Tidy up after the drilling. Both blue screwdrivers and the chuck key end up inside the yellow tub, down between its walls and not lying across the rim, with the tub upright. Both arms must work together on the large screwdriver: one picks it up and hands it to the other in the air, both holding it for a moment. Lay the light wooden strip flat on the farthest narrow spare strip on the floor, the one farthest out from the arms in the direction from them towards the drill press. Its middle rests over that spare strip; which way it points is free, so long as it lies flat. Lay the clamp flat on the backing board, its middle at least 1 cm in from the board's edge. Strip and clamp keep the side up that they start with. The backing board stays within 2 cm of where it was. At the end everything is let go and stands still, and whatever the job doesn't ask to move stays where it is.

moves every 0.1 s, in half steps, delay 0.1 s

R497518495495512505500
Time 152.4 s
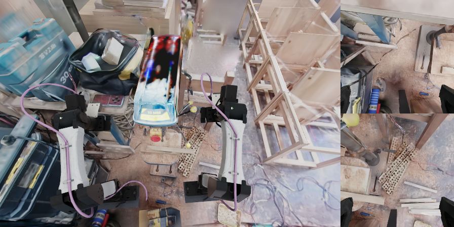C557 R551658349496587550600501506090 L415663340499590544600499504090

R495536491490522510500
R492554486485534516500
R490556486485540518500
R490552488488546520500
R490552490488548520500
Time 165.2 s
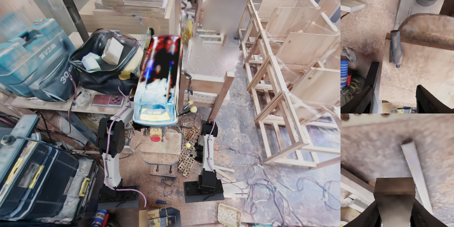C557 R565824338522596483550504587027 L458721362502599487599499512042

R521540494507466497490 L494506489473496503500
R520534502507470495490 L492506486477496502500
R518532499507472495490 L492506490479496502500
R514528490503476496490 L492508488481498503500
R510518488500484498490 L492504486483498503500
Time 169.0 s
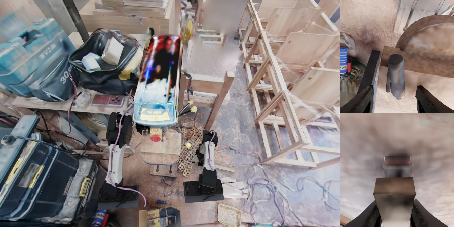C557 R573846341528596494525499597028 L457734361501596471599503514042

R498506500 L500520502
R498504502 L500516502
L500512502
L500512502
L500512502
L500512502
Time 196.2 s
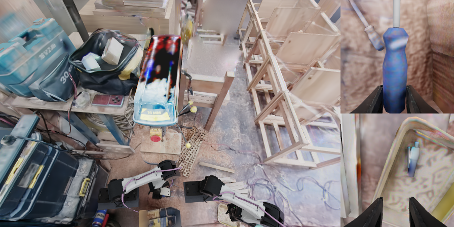C557 R605825256510598517510516402027 L483827280516596479495479402022

R452456552538482513506 L597448536498480489490
R447456556540480513506 L598454532497478491490
R445456557542480514506 L600456530497478493490
R445454555542482514500 L605456529497478493490
R450454554542484514506 L607458527496480497490
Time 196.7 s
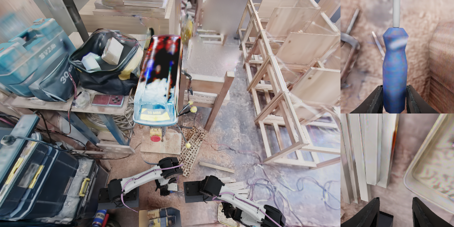C557 R594821265498593536517536408035 L496822285520596480506478403022

R454452553542484514500 L607460525496482499490
R459454550538486513506 L610462530493486503490
R461458546536488513500 L606464531493488505490
R462460544534488512506 L604462533490490508490
R457462545534490512500 L598462532488492512490
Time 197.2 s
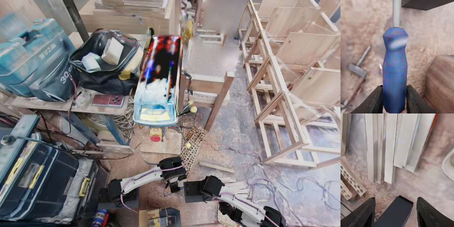C557 R586816272485584552522554419045 L517820290519596478516475405022

R453462548536490515505 L590462528485494514490
R444462553538490517500 L581466525483494515490
R437460560541490520500 L564476518479490513490
R430456563545490522500 L547490510478488512490
R427452568546488525500 L538496505474486510490
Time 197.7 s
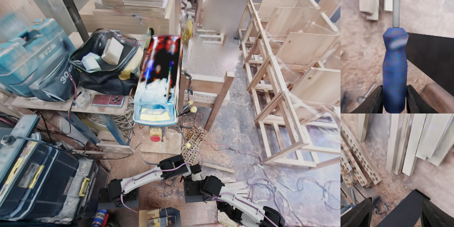C557 R578813279474573563523568431049 L539814295520594471520467408022

R424448572548488525500 L545496510473484503490
R428452573545490522500 L554490514474482495490
R434458574541490522500 L560482517477482490490
R447470568532494516500 L554480514482484489490
R461480560525498510500 L549482511484486489490
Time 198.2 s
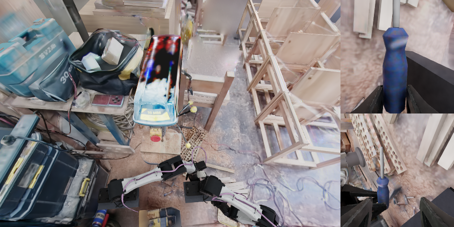C557 R566810290461557572520582446049 L549815297525589462528456415022

R472490554519504507500 L533486508487490492490
R479496551513506506500 L519488509491494494490
R486500542509506504500 L510488510495496495490
R492500535508508503500 L510488512497496493490
R492498531508510503500 L514488515499498494490
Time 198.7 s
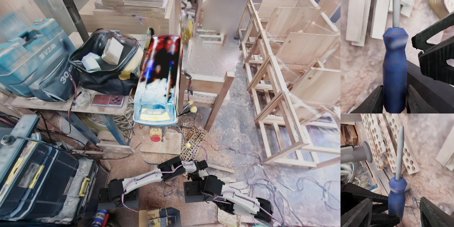C557 R563812296459554573520584449049 L551815296526587459530452417022

R490498531507510505500 L512488514499498494490
R489496528507508505500 L512488514499498494490
R492492523507508505500 L514488513501500494490
R494490521507508505500 L513490508
R494492523507508505500 L513490504
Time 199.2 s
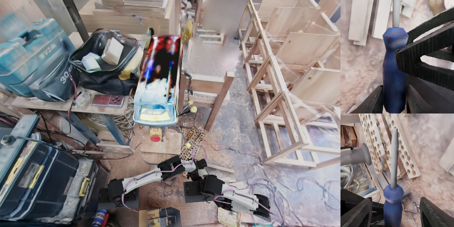C557 R561815299460554574520584449049 L551814297527587459531451418022

R489492527507506507500 L512492502
R490490525507506507500 L508494501
R493488517507508507500 L504496499
R498486512507508505500 L504496499
R498484510507508505500 L504496499
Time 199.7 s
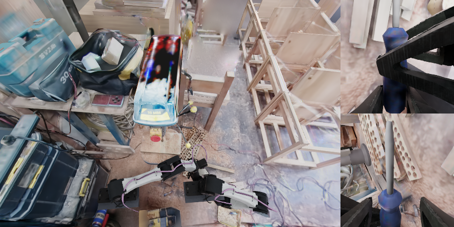C557 R560816301460554574520584449049 L551814298528587459531451418022

R496484511507508505500 L502496498
R496484509507508507500 L502496500
R494486509505506507500 L502496500
R493486507505504507500
R491488505503502507500
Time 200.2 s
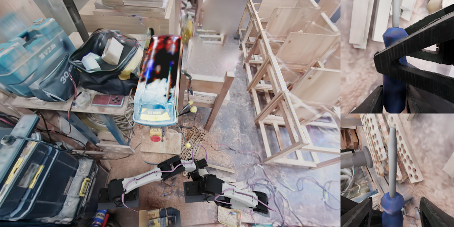C557 R561815302461553576519585450049 L552814298528587459530451418022

R491490505503500507500
R491494503
R496496501
L504496503
L506494503
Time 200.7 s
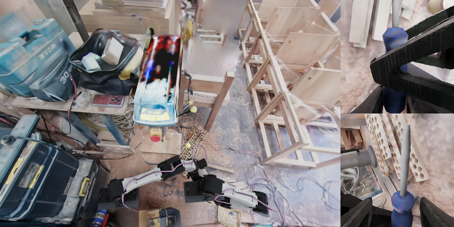C557 R560813303460550577516586452049 L551814297528587459530451418022

L506494503
R502502498 L506494503
R502502498 L506494503
R502502498 L506494503
R502502498 L506494503
R502502498 L506496503
R502502498 L506496503
R502502498 L506496503
R502502498 L504498501
R502502498
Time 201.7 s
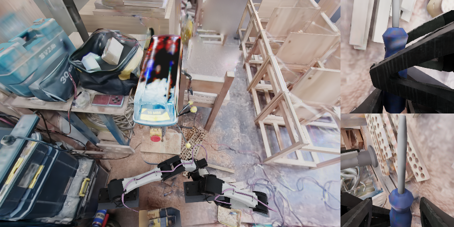C557 R560813303460550577516586452049 L552813298529587459530451418022

R502502498
hold
R502502498498500498460
R502502498498500498460
R502502498498500498470
R500498500500500500481
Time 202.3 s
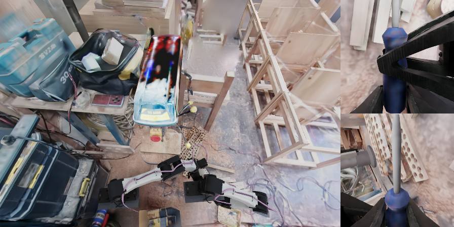C557 R560814303460551576517586451019 L552813298529587459530451418022

R500498500500500500481
R500498500500500500481
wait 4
L498502500500498500520
L498502500500498500520
L496502499500498500518
R504500499 L494502499
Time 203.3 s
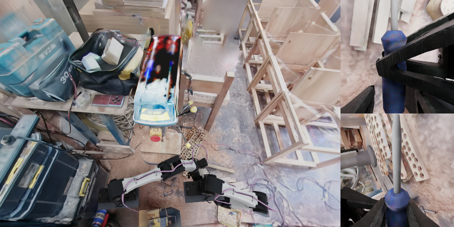C557 R559814303460551576516586451019 L552813298529586459529451418041

R504500499 L496502499
L496502499
R504500499 L503492507
L510480514
R504500499 L502458523
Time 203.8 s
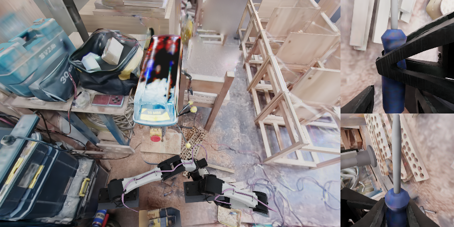C557 R559814303460551576516586451019 L552813298530586459530451418041

R504500499 L496438532
R509496497 L469436525511502508500
R513492494 L452440518520506512500
R522488492 L433476498530508512500
R526484488498502502490 L427510489537508511500
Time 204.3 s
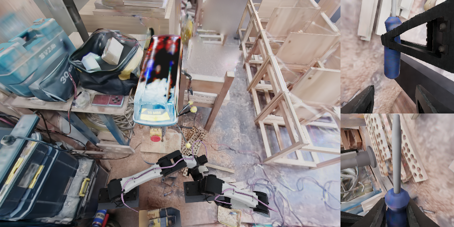C557 R561813302461552576517585451019 L546800301525590464533457416041

R532490481493508503490 L422536480536508504500
R535494476487514504490 L425546478533508498500
R531500473482520507490 L430540483530504489500
R525504472480520509490 L444528494528502479500
R528510468476522508490 L458520499527500472500
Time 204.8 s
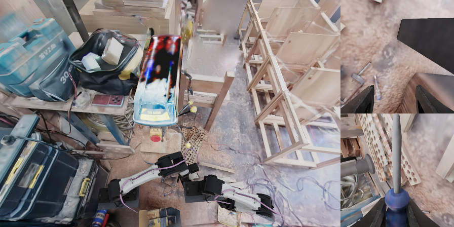C557 R569811298467556576513582445019 L524806293518595476532471410041

R531516463475524506490 L466516496526500468500
R539520450469528505490 L467520494523502472500
R547524439465532504490 L463524493523504476500
R551526430459534505490 L466530498520504481500
R554528422457536504490 L458542499514506488500
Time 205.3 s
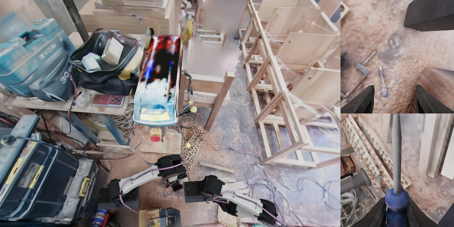C557 R577813289478569569497571429019 L514808291532594487528478407041

R555528418455538504490 L442554494511510498500
R558530415455540504490 L425564489507512505500
R558528415455540504490 L417566487506512511500
R558528413453542502490 L417564489506512513500
R561526411453542502490 L416564493506512513500
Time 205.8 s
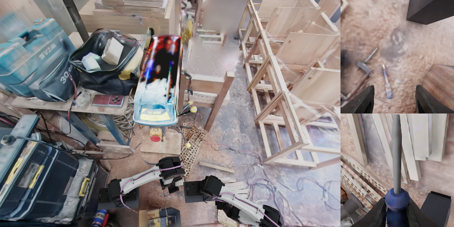C557 R585817276489582556480553418019 L507815289532594488523480405041

R563526410453544502490 L414562493506512513500
R569526409451544499490 L410566490504512513500
R573524407452544497490 L411568488504512513500
R576522406450544495490 L415574487504512513500
R575520410452542494490 L423574486504512511500
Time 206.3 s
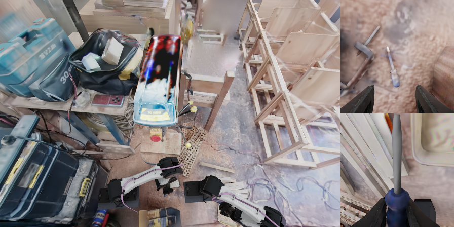C557 R594820262496594534456528415019 L496824288527595488518482403041

R566514424461534493490 L437560489505510509500
R561510434467528492490 L441556487505508509500
R555508445471524491490 L450552487505508507500
R552506450473520491490 L448554485505506509500
R551504454475516490490 L444550482505506509500
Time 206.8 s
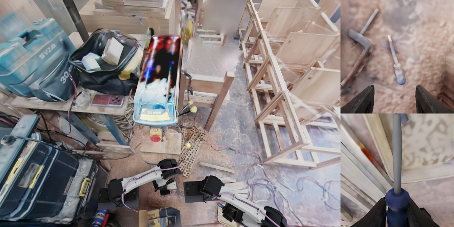C557 R598822256498598521443516419019 L493831288527596489515484402041

R550504456477514490490 L448542483505504509500
R548502460480512488490 L450540483503504509500
R547502462482510489490 L453540481503504509500
R545502463482510489490 L455540482502504511500
R545502463482508489490 L451540479502504511500
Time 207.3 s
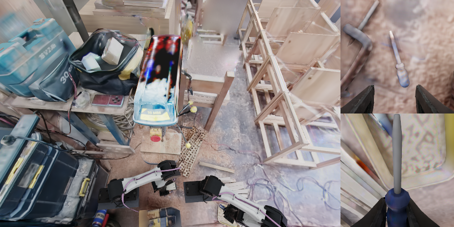C557 R600823253498599516439511422019 L492835287527596490515486402041

R542500467484506489490 L451534481502504511500
R539500473486506489490 L449530481502504511500
R539500474486504489490 L450526483500502510500
R537500476486504489490 L454524484500502510500
R537500476488502488490 L454524486500502510500
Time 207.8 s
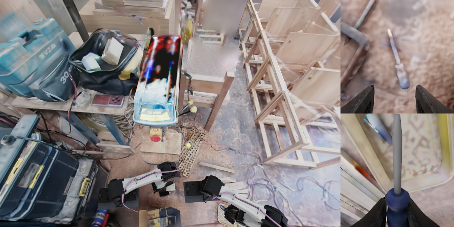C557 R600823252498599514438510422019 L491836287527596491514487402041

R537500476488502488490 L454524486500502510500
R534498478490502488490 L458520486500502510500
R526498482491502492490 L473512491501502506500
R516498491495500495490 L491504496
R509498495
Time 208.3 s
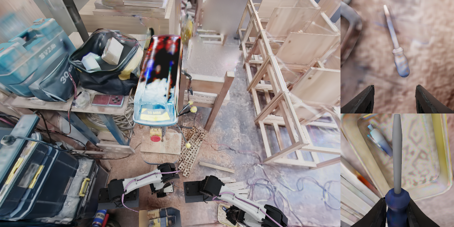C557 R605823249503600509437509422019 L486839285523597491514488402041

hold
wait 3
R496510501498498500490 L507504497498502498500
R491520505496496499490 L511508494497504493500
R489542506494496499490 L520520491497504491500
R480564509494494499490 L524530488496506489500
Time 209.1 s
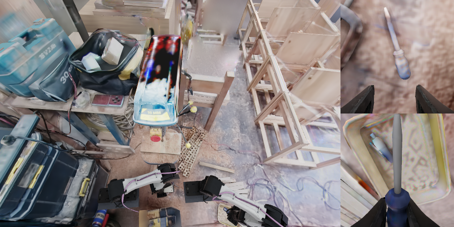C557 R608824247507600505439508422019 L488841285525596492512488401041

R467562514497496504490 L520524489495504493500
R456564521501496506490 L516522491495502495500
R460558519503498509490 L512520492
R471558515501498506490 L510524492
R469546515503498507490 L500518490494500501500
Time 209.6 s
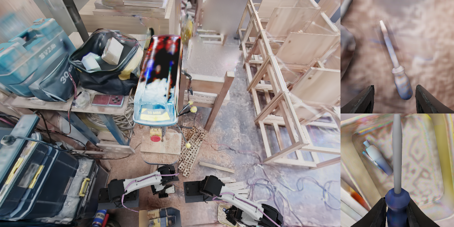C557 R608833247508600503439507421019 L491846285529595492510489401041

R464540518503498507490 L496516489493500503500
R462540520505498509490 L496514489493500503500
R462542520505498509490 L500514490493500503500
R462540520505498509490 L500514490493500503500
R458534521505498509490 L502510490494498501500
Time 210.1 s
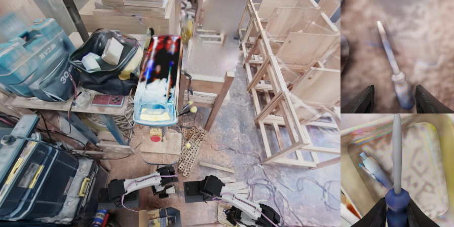C557 R609837246509600502439507421019 L492848285528596491509488401041

R458534521504498511490 L500510490494498501500
R460536521504498511490 L498510489493498503500
R462534520505498509490 L498510489493498503500
R459528523506498509490 L495506491493498503500
R455524524506498511490 L497504491494498501500
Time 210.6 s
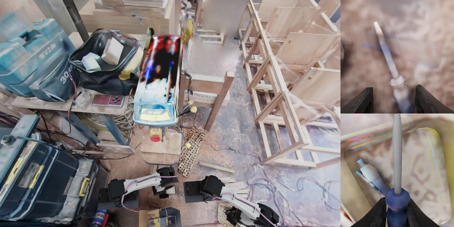C557 R610839246509600502439507421019 L492849284528596491509488401041

R453524524506498511490 L497504491494498501500
R455524523506498509490 L497504491494498501500
R455524523505498509490 L497504491494498501500
R460520521505498509490 L497504491494498501500
R473512514503498507490 L497504491494498501500
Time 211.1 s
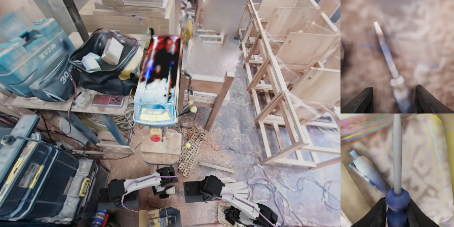C557 R605842249505600504439506421019 L492849284528596491509488401041

R491502505 L497504491494498501500
L497504491494498501500
R505498497 L497504491494498501500
R505498497 L497504491494498501500
R504498499 L497504491494498501500
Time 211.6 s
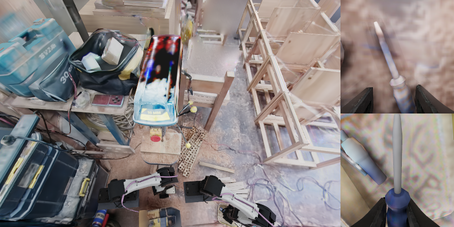C557 R604842249504600505440506420019 L492849284528596491509488401041

R504498499 L499504492494498501500
R504498499 L497504491494498501500
R504498499 L497504491494498501500
R504498499 L497504491494498501500
R502498498 L497504491494498501500
R502498498 L497504491494498501500
R502498498500500498514 L497504491494498501460
R502498498500500498514 L497504491494498501460
R502498498500500500513 L497504493495498503481
R505498497 L495504493495498503484
R503498496 L497502493496498501484
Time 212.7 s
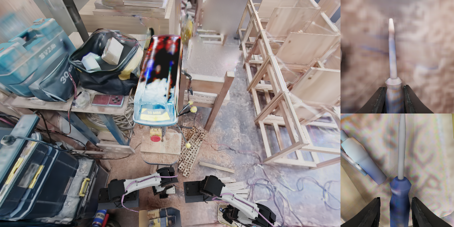C557 R604842249504600505440506420032 L492850284528595490509487401017

R502498498 L497502493496498501484
R502498498 L497502493
R502498498 L497502495
R502498498 L499500496
R502498498 L499500496
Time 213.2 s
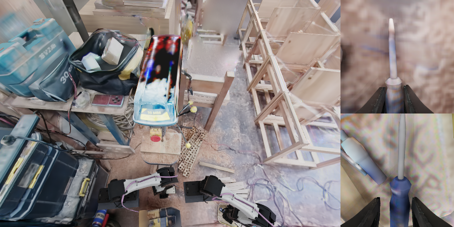C557 R604842249504600505440506420032 L492850284528595490510487401017

R502498498 L499500496
R505498497 L499500496
R505498497 L499500496
R505498497 L499500496
R505498497 L499500496
R505498497 L499500496
R502500498 L499500496
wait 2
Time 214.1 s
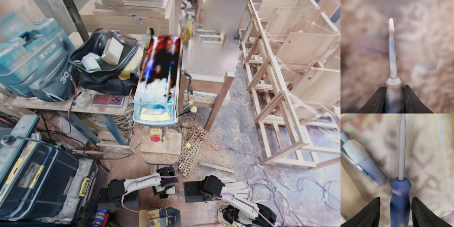C557 R604842249504600505440506420032 L492850283528595489510486401017

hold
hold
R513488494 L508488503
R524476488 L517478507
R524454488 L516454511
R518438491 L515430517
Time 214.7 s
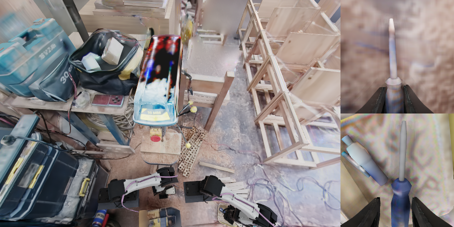C557 R608837247505600504440506420032 L488848281524596486510484402017

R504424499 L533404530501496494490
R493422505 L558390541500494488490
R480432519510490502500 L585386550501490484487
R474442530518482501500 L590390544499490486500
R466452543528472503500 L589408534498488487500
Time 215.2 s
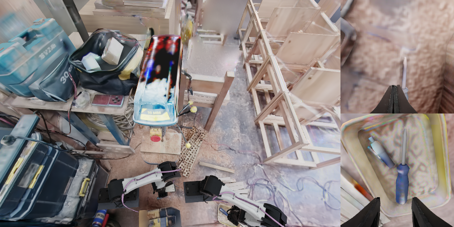C557 R606822249503600508444508417032 L494829285526595484514480403000

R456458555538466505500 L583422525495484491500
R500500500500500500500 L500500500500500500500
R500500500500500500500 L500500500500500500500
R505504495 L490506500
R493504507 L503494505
